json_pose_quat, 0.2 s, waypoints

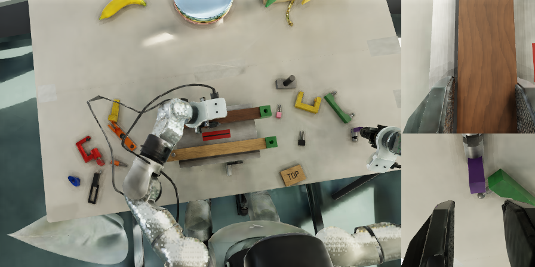R 252 -382 81, 32 -9 -94, 28 96 0, 27. L 333 38 81, 2 -64 -76, -100 -3 0, 30. Camera 176 101 833, 16 -2 -99, -10 -99 0
{"right": {"position": [0.252, -0.382, 0.081], "rotation": [0.168, 0.142, 0.975, -0.022], "gripper": 0.027}, "left": {"position": [0.333, 0.038, 0.081], "rotation": [0.239, 0.673, -0.655, 0.246], "gripper": 0.030}}

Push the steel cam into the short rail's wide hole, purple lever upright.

{"right": {"gripper": 0.028}, "left": {"position": [0.332, 0.037, 0.076], "rotation": [0.239, 0.674, -0.654, 0.247], "gripper": 0.000}}
